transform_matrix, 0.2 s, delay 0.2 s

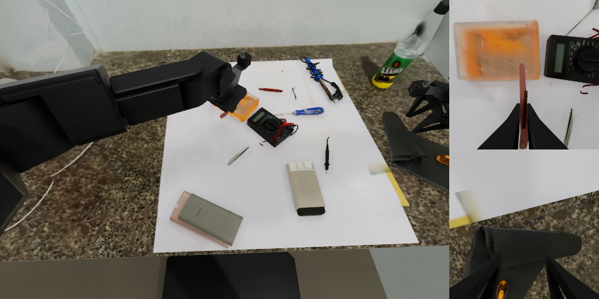R 543 -476 94, 3 18 -98, 98 -18 0, 52. L 605 10 91, 30 -25 -92, -64 -77 0, 8. Base. Camera 219 26 516, 50 0 -87, 0 -100 0
right matrix: 0.178 0.984 0.028 0.543 0.967 -0.180 0.181 -0.476 0.183 -0.005 -0.983 0.094; gripper: 0.052
left matrix: 0.713 -0.635 0.297 0.605 -0.585 -0.772 -0.247 0.010 0.386 0.002 -0.923 0.091; gripper: 0.008
base: 0.000 0.000 0.000

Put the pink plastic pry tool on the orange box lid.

right matrix: 0.042 0.999 0.015 0.596 0.979 -0.044 0.201 -0.385 0.201 0.007 -0.980 0.103
left matrix: 0.724 -0.615 0.314 0.694 -0.565 -0.789 -0.243 0.009 0.397 -0.001 -0.918 0.088; gripper: 0.000
